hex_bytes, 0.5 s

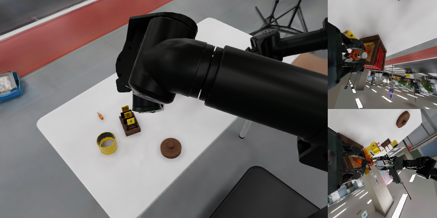R 101 626 748, -99 8 -8, -11 -88 46, 28. L -13 623 716, 10 46 88, -8 -88 47, 28. Camera 789, 0 77 63, 100 0 0

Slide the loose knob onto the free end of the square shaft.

8008008008057F8802FFF7A07FF81F8167E47E7FFF
